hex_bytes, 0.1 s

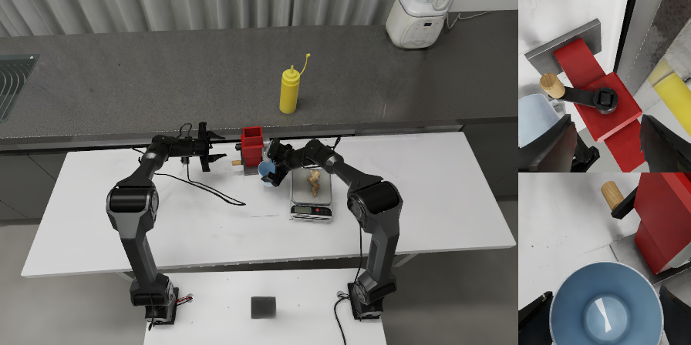R 26 886 562, -61 76 21, 31 -2 95, 74. L -131 838 623, 72 55 41, -7 -54 84, 47. Camera 983, -1 85 53, 100 1 0

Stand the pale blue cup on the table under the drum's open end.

7DE8477F57F780880F5BD800800800800800800834
